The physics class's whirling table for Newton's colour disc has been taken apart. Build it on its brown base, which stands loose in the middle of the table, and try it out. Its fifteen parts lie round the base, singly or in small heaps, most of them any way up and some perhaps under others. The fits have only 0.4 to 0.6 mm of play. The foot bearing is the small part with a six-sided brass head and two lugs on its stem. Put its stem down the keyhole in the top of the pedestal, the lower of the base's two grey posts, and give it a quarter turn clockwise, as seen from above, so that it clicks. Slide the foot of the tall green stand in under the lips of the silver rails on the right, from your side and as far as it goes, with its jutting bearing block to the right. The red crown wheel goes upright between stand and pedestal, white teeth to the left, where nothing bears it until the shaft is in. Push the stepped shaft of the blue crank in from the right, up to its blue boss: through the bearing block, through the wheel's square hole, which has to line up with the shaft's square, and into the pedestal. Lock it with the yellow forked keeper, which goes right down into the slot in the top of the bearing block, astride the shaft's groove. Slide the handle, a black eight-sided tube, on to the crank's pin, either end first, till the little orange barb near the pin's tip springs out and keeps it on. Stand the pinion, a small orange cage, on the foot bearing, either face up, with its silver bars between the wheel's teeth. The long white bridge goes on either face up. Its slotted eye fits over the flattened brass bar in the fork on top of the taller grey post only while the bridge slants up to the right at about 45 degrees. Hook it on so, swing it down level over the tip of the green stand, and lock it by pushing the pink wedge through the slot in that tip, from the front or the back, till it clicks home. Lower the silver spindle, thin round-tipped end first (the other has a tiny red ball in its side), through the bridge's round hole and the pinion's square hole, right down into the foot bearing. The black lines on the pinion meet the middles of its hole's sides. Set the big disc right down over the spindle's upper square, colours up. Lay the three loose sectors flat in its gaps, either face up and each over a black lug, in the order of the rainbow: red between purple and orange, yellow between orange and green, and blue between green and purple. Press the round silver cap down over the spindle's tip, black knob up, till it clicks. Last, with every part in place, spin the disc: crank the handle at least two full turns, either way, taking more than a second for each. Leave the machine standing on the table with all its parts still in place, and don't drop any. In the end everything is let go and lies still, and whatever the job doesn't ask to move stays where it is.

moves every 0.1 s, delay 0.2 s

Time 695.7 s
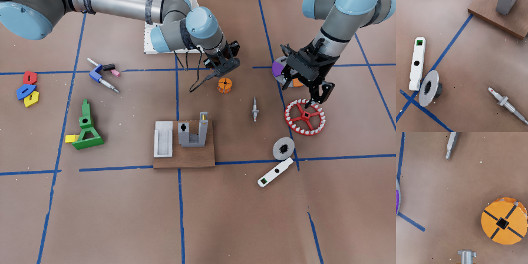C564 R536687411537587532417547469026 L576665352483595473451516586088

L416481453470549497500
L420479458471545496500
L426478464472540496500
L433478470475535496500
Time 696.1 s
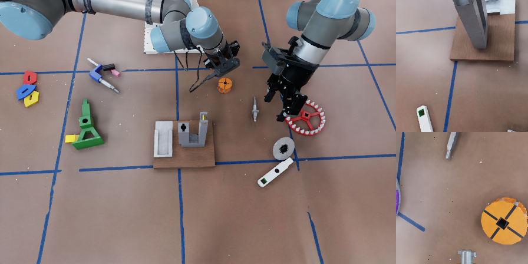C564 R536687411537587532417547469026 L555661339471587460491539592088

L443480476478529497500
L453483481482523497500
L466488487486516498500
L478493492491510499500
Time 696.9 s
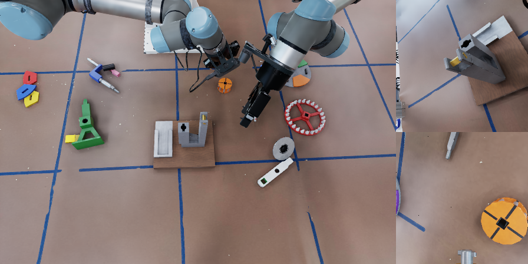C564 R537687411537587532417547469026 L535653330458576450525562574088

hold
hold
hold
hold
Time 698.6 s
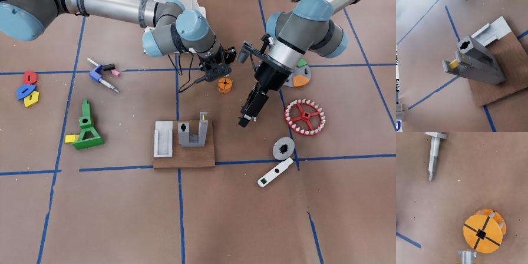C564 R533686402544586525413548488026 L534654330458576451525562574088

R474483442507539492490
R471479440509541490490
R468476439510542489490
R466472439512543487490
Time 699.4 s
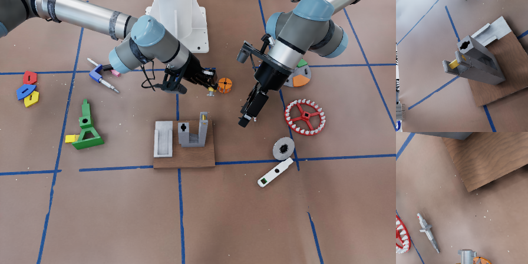C564 R519676374565576499434556550026 L534654330458576451525562574088

R459459450516536480490
R459458454516534480490
R460459458516531480490
R462460463515528481490
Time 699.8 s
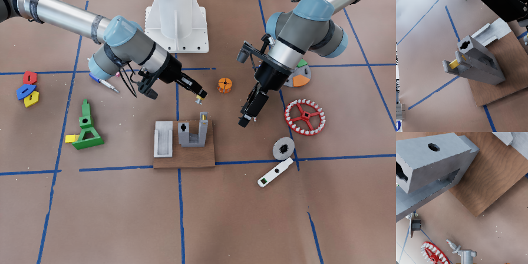C564 R510667361574566486463556574026 L534654330458576451525562574088

R464463467514525482490
R468466472513521483490
R472470477511518485490
R478476482509514488490
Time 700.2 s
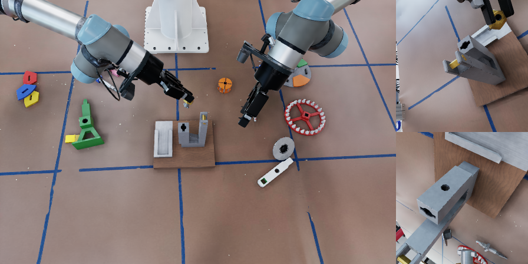C564 R501658352579557476490550586026 L534654330458576451525562574088

R484482488507510491490
R490488492504506494490
R494493495502503496490
R497496497
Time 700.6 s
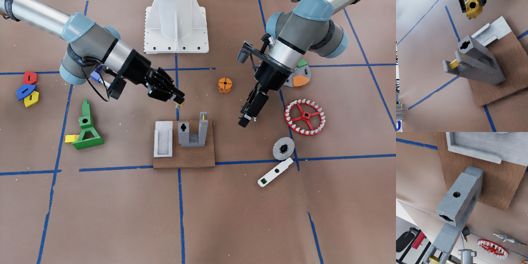C564 R495653348581551471505543590026 L534654330458576451525562574088

R499497498
R499498499
hold
hold
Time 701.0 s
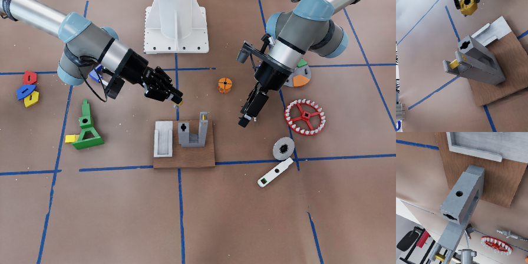C564 R495652348582550471506543590026 L534654330458576451525562574088

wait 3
R501502498502502499490
R504505492505506495490
R507508484509511489490
R509511477514517481490
R510513472518521475490
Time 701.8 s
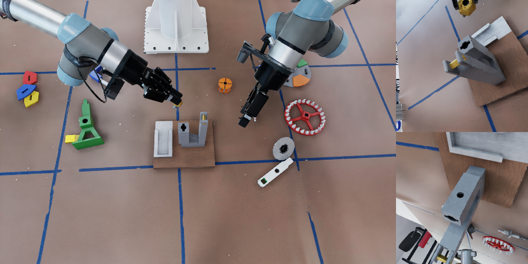C564 R495652346582549469510540591026 L534654330458576451525562574088

R508514470522522471490
R505514471523522469490
R503512475522519471490
R501509482517515476490
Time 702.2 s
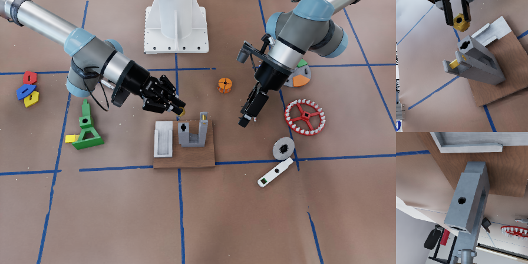C564 R497655339584537461533522592026 L534654330458576451525562574088

R501506489512509484490
R501503495507505490490
R501501498504502495490
R501501500502501498490
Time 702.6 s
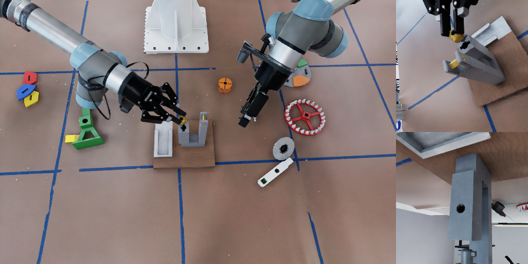C564 R497657334585526455546501589026 L534654330458576451525562574088

R502500501
R502500501
R502500502
hold
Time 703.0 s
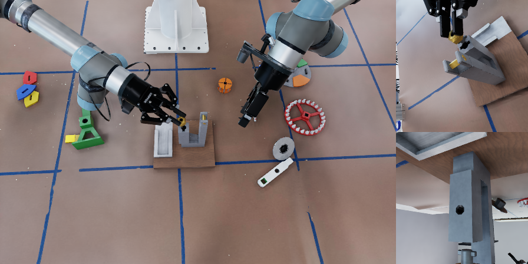C564 R497657334585526455547499588026 L534654330458576451525562574088

hold
hold
hold
hold
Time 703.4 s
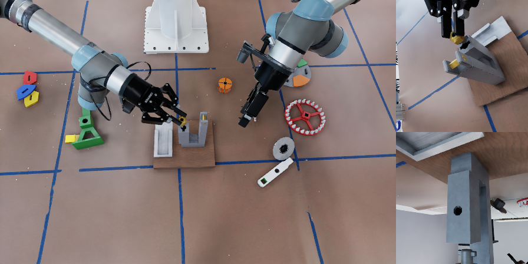C564 R497658334585526455547499588026 L534654330458576451525562574088

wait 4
R500499498
R502495495499501500490
R504493494
R504493494
R503494495
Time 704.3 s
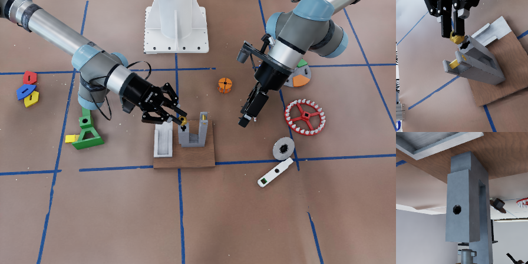C564 R497657334585526455547500588026 L534654330458576451525562574088

R502496497
R501497498
R501498498
R501498498
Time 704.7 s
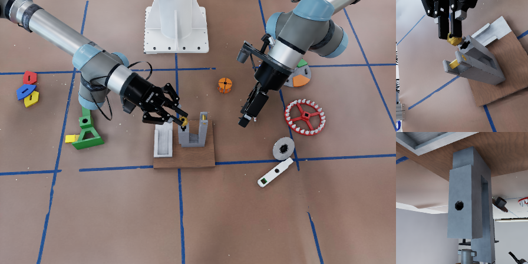C564 R498656333585526454547500588026 L534654330458576451525562574088

R501498498
R501499499
R500499499
hold
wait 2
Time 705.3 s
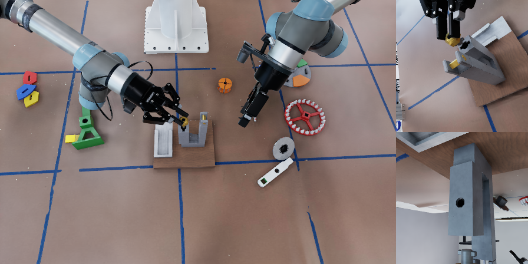C564 R498656333585526454547501588026 L534654330458576451525562574088

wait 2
R500501501499500500490
hold
R499504501
R500507501
R500511501
R500512501
R501509501
R501508501
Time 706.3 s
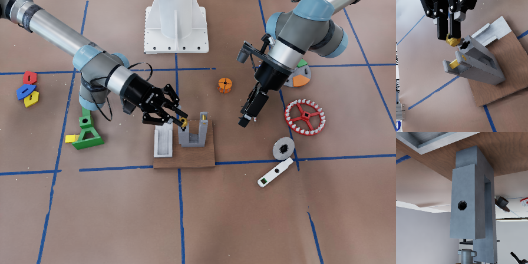C564 R498657333585525454548501588026 L534654330458576451525562574088

R501506501
R501505501
R501504501
R501503501
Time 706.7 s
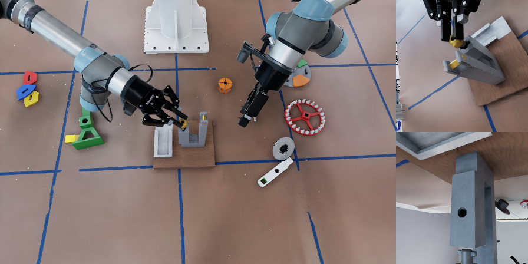C564 R498659333585525454548501588026 L534654330458576451525562574088

R501503502
R501502501
R501502501
R500502500
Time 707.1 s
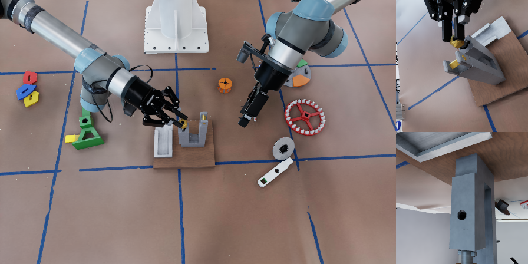C564 R498660333585525454548501588026 L534654330458576451525562574088

R500502500
R500502501
R501502501
R501502502
R501503502
R501503501
R500503500
R500503500
R500503500
R500503500
R500504500
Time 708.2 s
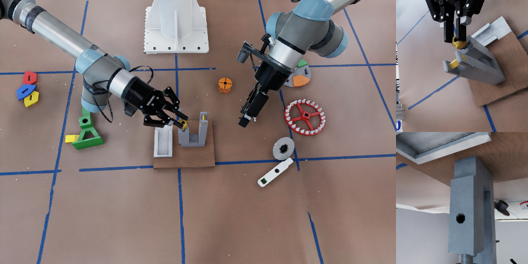C564 R498660333585525454548501588026 L534654330458576451525562574088

R500505500
R500505500
R500504500
R500503500
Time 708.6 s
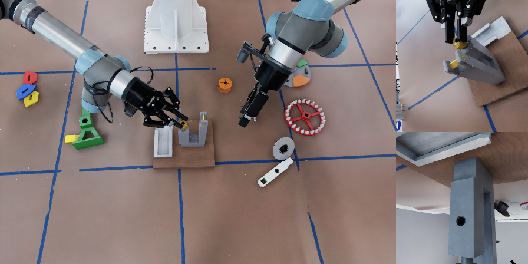C564 R498661333585525454548501588026 L534654330458576451525562574088

R500503500
R500503500
R500504500
R500504500
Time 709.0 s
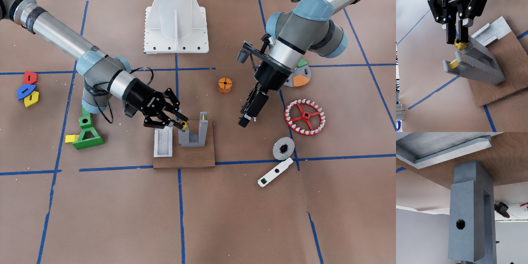C564 R498662333585525454547501588026 L534654330458576451525562574088

R500504500
R500504500
R500504500
R500503500
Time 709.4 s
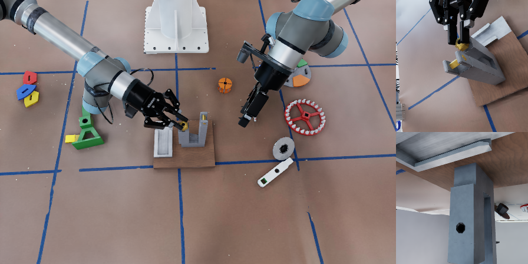C564 R498663333585525454547501588026 L534654330458576451525562574088

R500502500
R500502500
hold
hold
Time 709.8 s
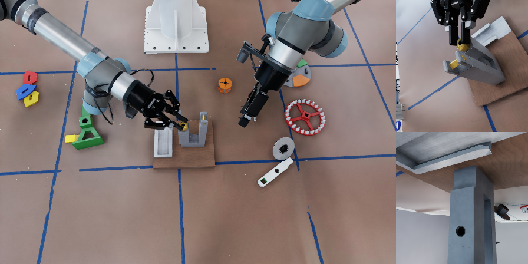C564 R498664333585525454547501588026 L534654330458576451525562574088

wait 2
R500501500
R500500500
R500500500500500500514
R500500500500500500510
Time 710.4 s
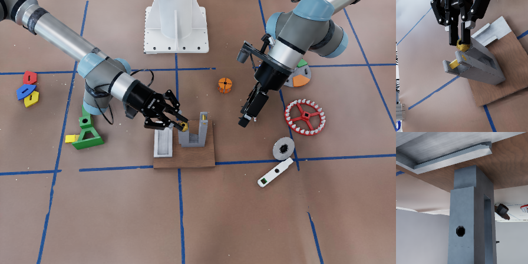C564 R498664333585525454547501588026 L534654330458576451525562574088

R500500500500500500510
R500500500500500500510
R500500500500500500510
hold
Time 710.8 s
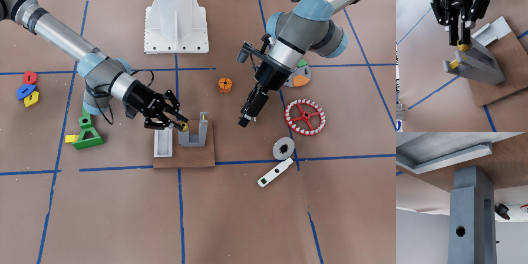C564 R498664333585525454547501588037 L534654330458576451525562574088

hold
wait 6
R492488504
R484476509
R484457508500500500540
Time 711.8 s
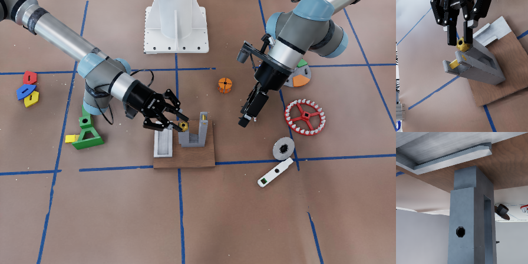C564 R498663334585525454547501588036 L534654330458576451525562574088

R486442506500500500540
R490450503500500500540
R494464501500500500540
R496479500500500500540
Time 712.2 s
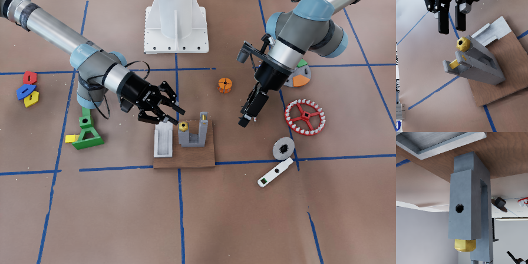C564 R495653335585524454547501588046 L534654330458576451525562574088

R497490500500500500525
R498496499500500500511
R498499499500501500511
hold
